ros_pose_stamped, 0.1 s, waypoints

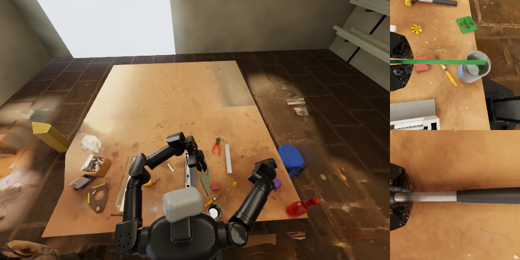R 379 -579 22, -1 17 -99, 1 99 17, 14. L 374 -130 335, -34 -32 -88, 3 94 -35, 5. Camera -49 -51 1307, 63 -3 -78, -6 -100 -1
right_pose: {position: {x: 0.3786, y: -0.5789, z: 0.0220}, orientation: {x: -0.005, y: -0.996, z: -0.086, w: 0.005}}
right_gripper: {position: 0.0136}
left_pose: {position: {x: 0.3736, y: -0.1296, z: 0.3349}, orientation: {x: -0.046, y: -0.969, z: 0.172, w: 0.169}}
left_gripper: {position: 0.0051}

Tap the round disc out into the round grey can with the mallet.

right_pose: {position: {x: 0.3792, y: -0.5791, z: 0.0227}, orientation: {x: -0.002, y: -0.997, z: -0.081, w: 0.003}}
right_gripper: {position: 0.0000}
left_pose: {position: {x: 0.4017, y: -0.0982, z: 0.3387}, orientation: {x: -0.027, y: -0.985, z: 0.128, w: 0.116}}
left_gripper: {position: 0.0000}
